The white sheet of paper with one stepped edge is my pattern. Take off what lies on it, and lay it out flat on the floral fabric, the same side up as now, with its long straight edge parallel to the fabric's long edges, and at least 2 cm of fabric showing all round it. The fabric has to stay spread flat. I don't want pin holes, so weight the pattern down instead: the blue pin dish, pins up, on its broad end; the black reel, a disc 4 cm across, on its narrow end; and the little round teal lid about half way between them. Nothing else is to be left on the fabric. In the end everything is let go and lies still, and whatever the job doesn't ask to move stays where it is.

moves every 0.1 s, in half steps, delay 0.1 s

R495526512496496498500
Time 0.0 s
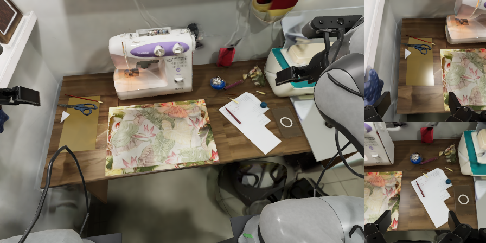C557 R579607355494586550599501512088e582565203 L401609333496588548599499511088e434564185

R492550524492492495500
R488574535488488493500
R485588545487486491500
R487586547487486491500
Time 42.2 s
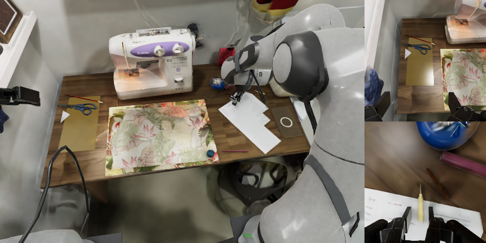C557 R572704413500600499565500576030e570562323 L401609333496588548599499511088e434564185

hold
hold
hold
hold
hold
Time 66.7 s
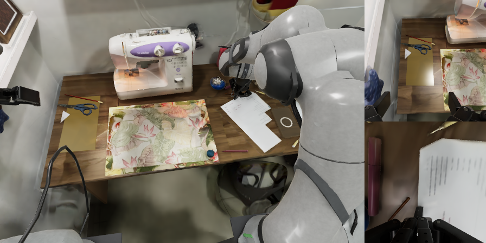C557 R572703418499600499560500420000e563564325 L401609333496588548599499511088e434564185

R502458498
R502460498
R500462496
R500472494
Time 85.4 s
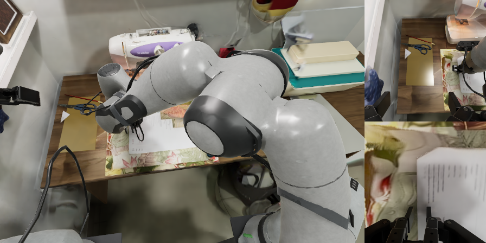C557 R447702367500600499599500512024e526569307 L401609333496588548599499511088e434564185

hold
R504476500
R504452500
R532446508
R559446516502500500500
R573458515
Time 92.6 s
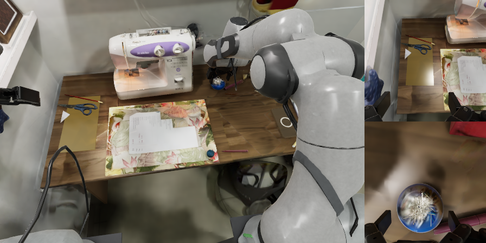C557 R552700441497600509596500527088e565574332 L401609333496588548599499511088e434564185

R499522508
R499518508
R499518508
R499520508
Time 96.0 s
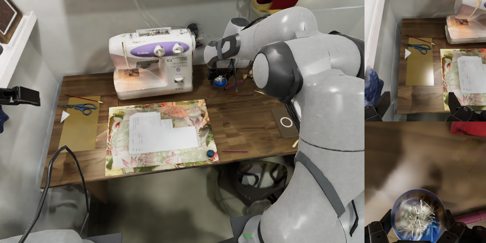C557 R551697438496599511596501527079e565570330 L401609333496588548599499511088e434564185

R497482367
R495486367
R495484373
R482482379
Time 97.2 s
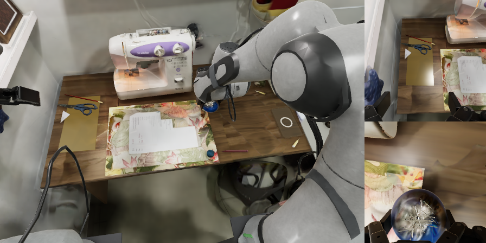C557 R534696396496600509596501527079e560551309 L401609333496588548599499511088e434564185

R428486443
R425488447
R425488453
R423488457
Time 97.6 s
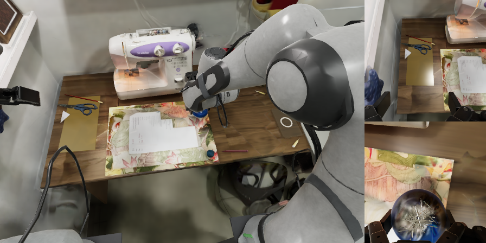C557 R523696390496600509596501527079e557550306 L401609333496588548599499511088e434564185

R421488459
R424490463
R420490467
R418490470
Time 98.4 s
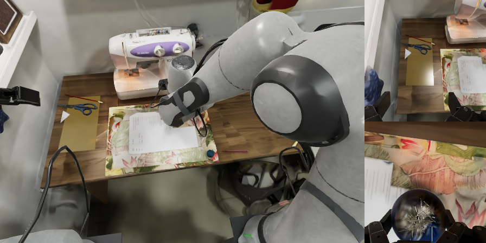C557 R496694379495599510596502528079e549551302 L401609333496588548599499511088e434564185

R415506478498502494490
R415508476498502494490
R417506478498502494490
R417506478499502492490
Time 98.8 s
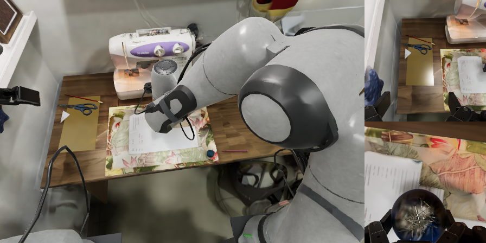C557 R483695374494599511596503528079e544552301 L401609333496588548599499511088e434564185

R415506478499502492490
R417506478499502492490
R445506488499502492490
R455514491499502492490
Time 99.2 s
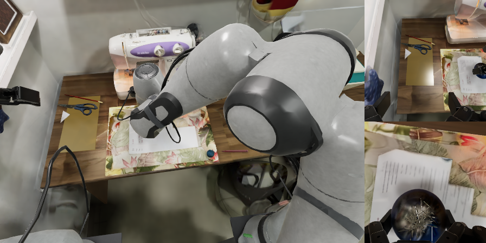C557 R470695370494599510596503528079e539555301 L401609333496588548599499511088e434564185

R464520496499502492490
R466522496499502492490
R466522494501502492490
R472518496501502492490
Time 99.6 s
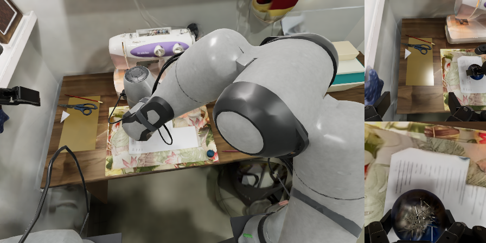C557 R463697368494599510596503527079e535557302 L401609333496588548599499511088e434564185

R484518499501502492490
R494518504501502492490
R502520506501502492490
R504522506501500492490
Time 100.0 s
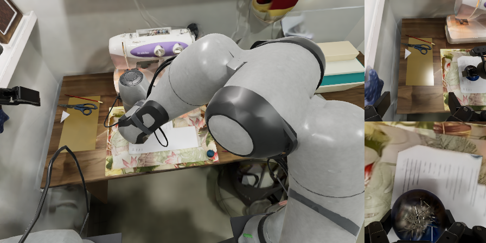C557 R460700367494599509596503527079e533559302 L401609333496588548599499511088e434564185

R504522506501500492490
R504520506502500494490
R501514508502500494490
R501508508
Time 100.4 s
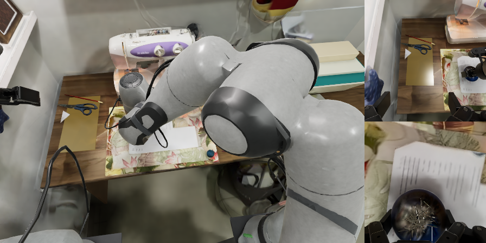C557 R461703366495600509596502527079e532561303 L401609333496588548599499511088e434564185

R499504510
R499502510
R499502510
R501502508
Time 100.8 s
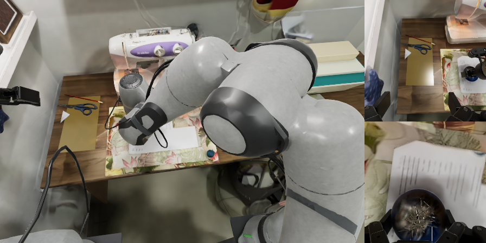C557 R460703367495600509596502527079e531561304 L401609333496588548599499511088e434564185

R502504506
R502502504
hold
hold
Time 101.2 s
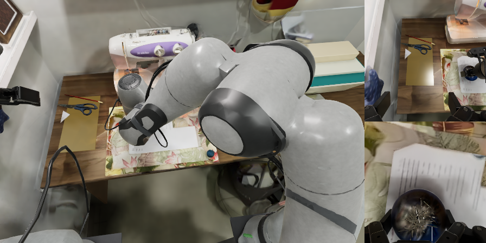C557 R460703368496599510596501527079e531562304 L401609333496588548599499511088e434564185

hold
R504498498
R504498498
hold
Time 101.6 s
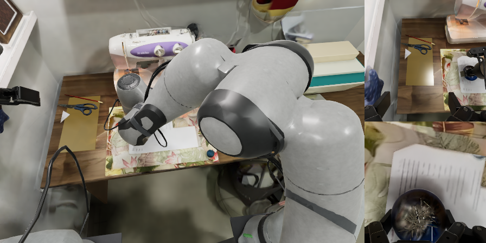C557 R460703368497599510596500527079e531562304 L401609333496588548599499511088e434564185

hold
hold
hold
R500498498500500500514
R500498498500500500510
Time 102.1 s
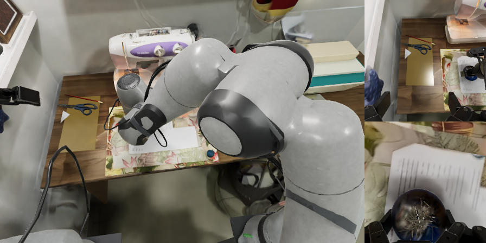C557 R460704368497599510596500527079e531562304 L401609333496588548599499511088e434564185

R500498498500500500510
R500498498500500500505
hold
hold
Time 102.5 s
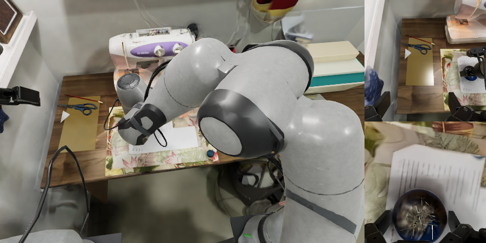C557 R460703368497599510596500527089e531562303 L401609333496588548599499511088e434564185

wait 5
R502474500
R502450500
R512414499
R522388499
R552410500498496500500
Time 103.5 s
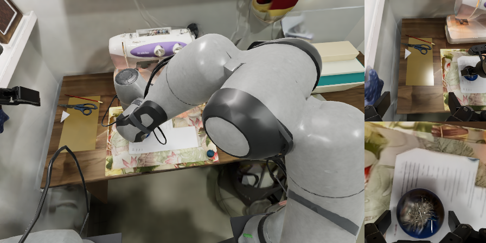C557 R460697368498599510596499527089e533559302 L401609333496588548599499511088e434564185

R582442498498494500500
R602478497496490500500
R611500495496488502500
R609506495498488502500
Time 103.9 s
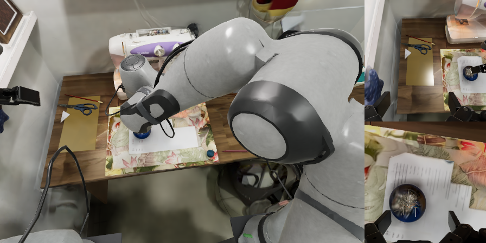C557 R470687369500600510596498528089e540552298 L401609333496588548599499511088e434564185

R598504497498488504500
R594500496500488506500
R594498498499488508500
R592498500501488508500
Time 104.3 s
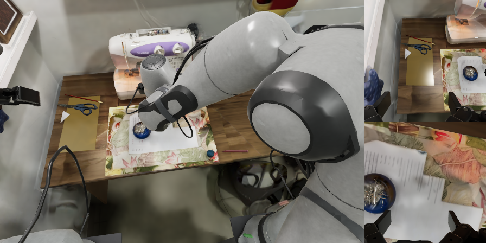C557 R488688370502600507595496532089e547548297 L401609333496588548599499511088e434564185

R592496502501488508500
R592496502501488508500
R590496502501488508500
R590496502501488508500
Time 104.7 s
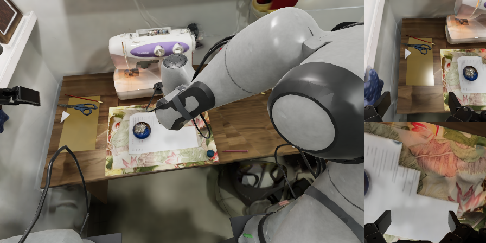C557 R500689370502600507593496536089e553546295 L401609333496588548599499511088e434564185

R592496504501488508500
R590496504503488508500
R590496506503488508500
R590496506503490508500
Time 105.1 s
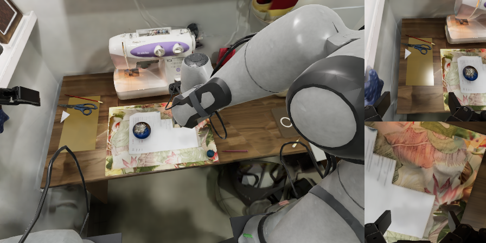C557 R515689371502600505592496540089e558544293 L401609333496588548599499511088e434564185

R588494506503490508500
R590494508506490506472
R592494508506488506472
R590496510506488506474
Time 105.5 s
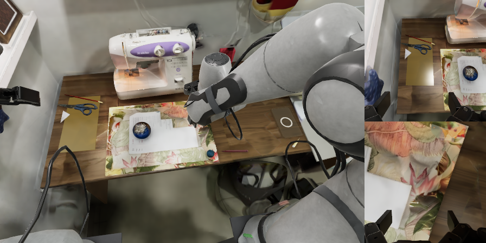C557 R531689371502600504590497544076e563542292 L401609333496588548599499511088e434564185

R590496510506488506484
R591496512506488506495
R589496512506490506500
R589494512506490506500
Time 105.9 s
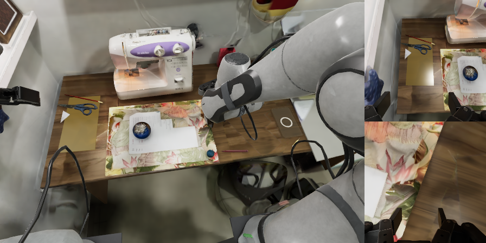C557 R544689372501600503588497547060e567541290 L401609333496588548599499511088e434564185

R591494514506490506500
R589494514508488507500
R591496514508488505500
R593496514508488505500
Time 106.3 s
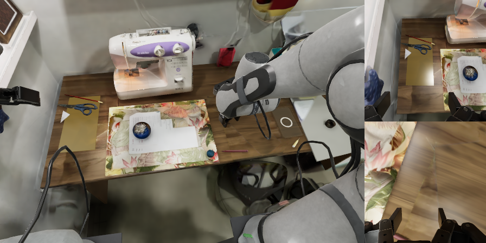C557 R558689372501600502586498551060e570541290 L401609333496588548599499511088e434564185

R591496514508490505500
R591496516508490505500
R593496516506490504500
R593496516506488502500
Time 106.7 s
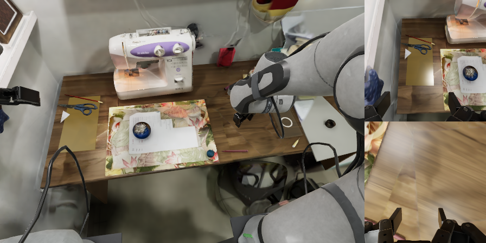C557 R572689373500600501584499554060e573540290 L401609333496588548599499511088e434564185

R595498518506488502500
R595498518506488502500
R595498522506490502500
R597500525504490502500
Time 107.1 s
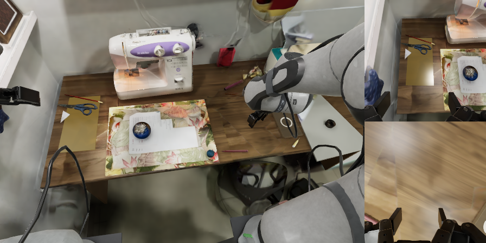C557 R586689373500600502582499558060e576540290 L401609333496588548599499511088e434564185

R600500527504490502500
R600504527502488502500
R602508527502488500500
R602510529500488500500
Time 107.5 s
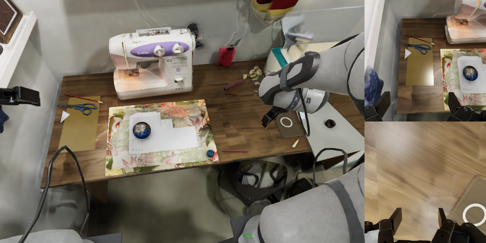C557 R600688373499600502579499561060e579541291 L401609333496588548599499511088e434564185

R600510529500490500500
R602510529500490500500
R606510529500488500500
R606510527502488502500
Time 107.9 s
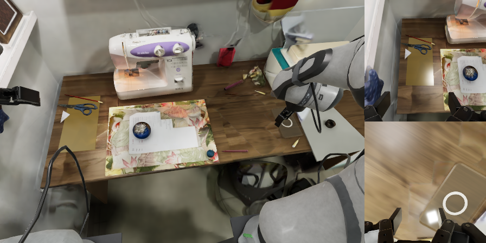C557 R614688374500600502577499564060e582542294 L401609333496588548599499511088e434564185

R606512527502488502500
R608512527500490500500
R606512527500490500500
R606512527500488500500
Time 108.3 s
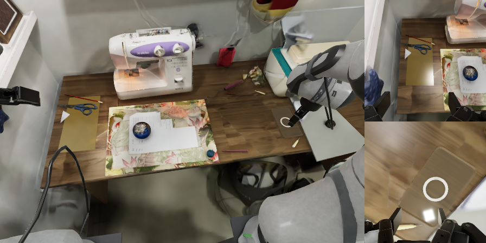C557 R628688375500600501574499567060e585544298 L401609333496588548599499511088e434564185

R608514527502488500500
R608514527502488500500
R610514527502488502500
R610514527500488502500
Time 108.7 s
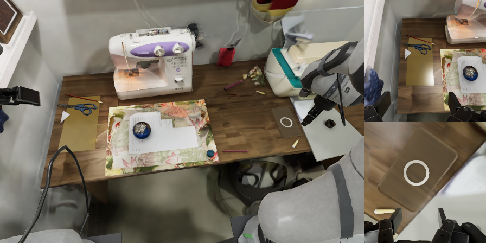C557 R644688376500600500571500570060e590547303 L401609333496588548599499511088e434564185

R608516527500490502500
R608516529502490500500
R604518529502488500500
R594518528502488502500
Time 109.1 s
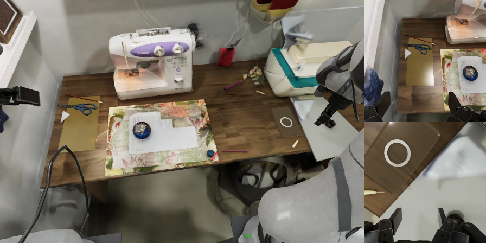C557 R659688377501600499569500573060e595551307 L401609333496588548599499511088e434564185

R578518527502490502500
R566518529504492502500
R556518528504492502500
R546518527504492502500
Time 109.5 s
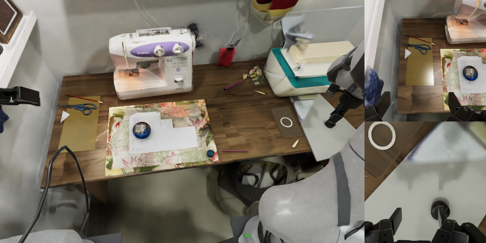C557 R668689377501600498567501575060e598554310 L401609333496588548599499511088e434564185

R540516525504494502500
R534516524504494502500
R533516522504494504500
R531516522506494504500
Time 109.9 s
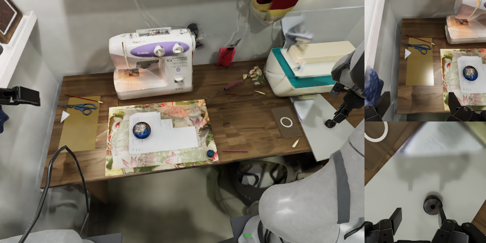C557 R673689378501600497566501576060e601556311 L401609333496588548599499511088e434564185

R531514520506494502500
R529514520506494502500
R523514520506496502500
R517516521506496504500
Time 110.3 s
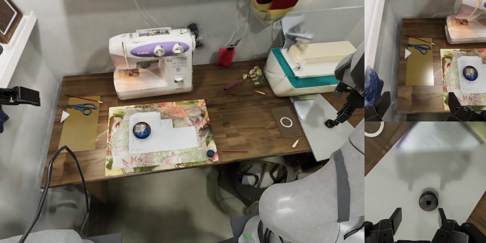C557 R676689378501600498565501576060e602557312 L401609333496588548599499511088e434564185

R513516521506496504500
R511516519506496504500
R509514519504496502500
R509514519504496502500
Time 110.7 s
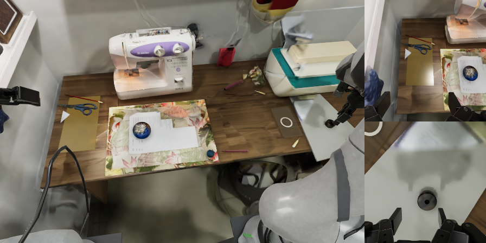C557 R676689379501600498565501576060e602558312 L401609333496588548599499511088e434564185

R509514515
R507510511
R506506506
R504502502
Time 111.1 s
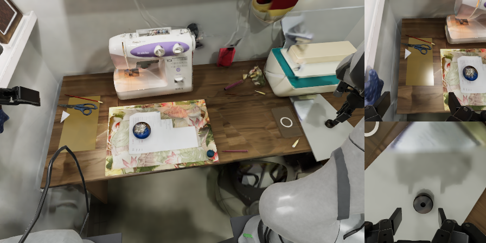C557 R677691381500600499564501577060e604559314 L401609333496588548599499511088e434564185

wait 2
R498496500
R498496500
R498496500
R498498498
R498498498
R498498498
hold
R498512498
R498528500
R498528500
R500538498
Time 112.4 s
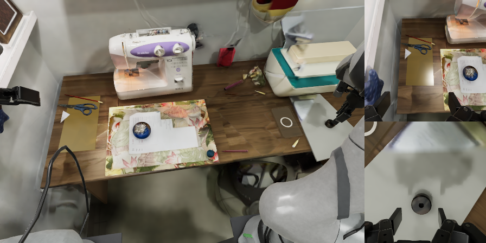C557 R677692381499600499563501577060e604560314 L401609333496588548599499511088e434564185

R504542500
R506542500
R506540500
R508530501
